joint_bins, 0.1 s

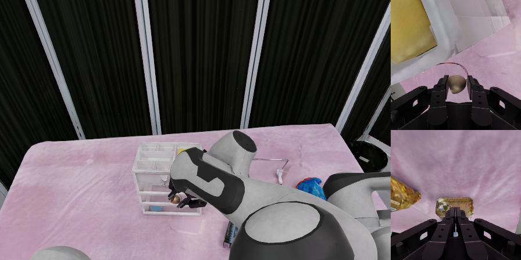R joints -86 66 46 -155 31 186 -15, 328 -228 82, 28 65 -71, -92 39 0, 1. L joints -103 64 62 -131 -44 137 -22, 434 85 174, 11 52 -84, -50 -70 -50, 28. Camera -80 48 940, 73 -3 -68, -5 -100 -1

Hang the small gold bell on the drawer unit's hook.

128 128 128 128 128 128 128 0 128 128 128 128 128 128 128 16
